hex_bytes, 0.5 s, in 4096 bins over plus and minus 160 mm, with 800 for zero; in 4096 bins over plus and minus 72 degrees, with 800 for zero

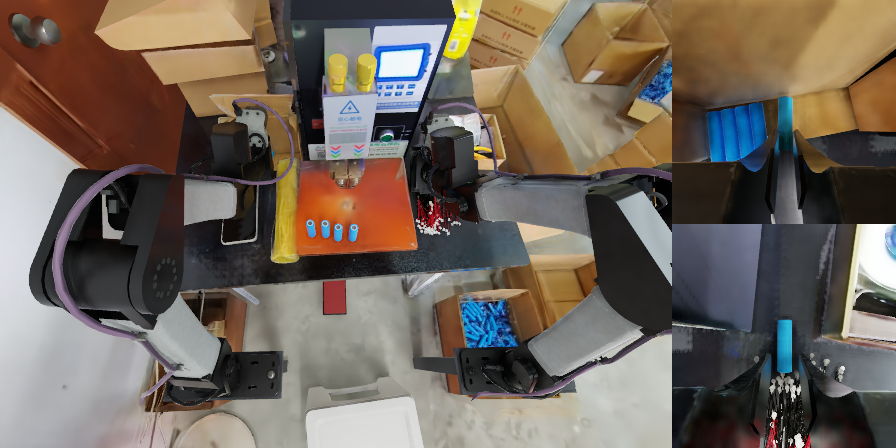R 201 622 397, -10 64 77, 99 -1 13, 27. L -158 615 422, 12 55 83, 99 -5 -11, 13. Camera 642, 1 92 40, 100 -1 0

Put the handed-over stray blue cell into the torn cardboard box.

7EE7F77FE800800800FFF80480B804805807803B39
